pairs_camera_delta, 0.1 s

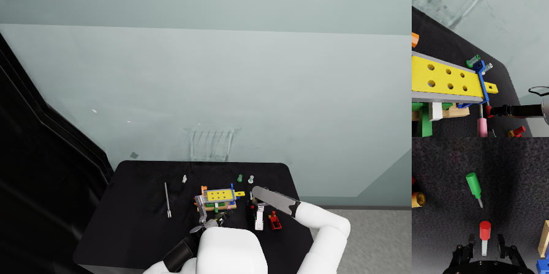R 283 407 1223, 3 48 88, -100 -4 5, 33. L 116 408 1119, 57 -18 80, 72 -37 -59, 14. Camera 1197, 3 -70 -71

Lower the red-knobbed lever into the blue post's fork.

R: position x=+1 y=+7 z=+11 rotation rx=-0.2 ry=+0.1 rz=+0.3 grip=+1 | L: position x=+0 y=+0 z=+0 grip=-14
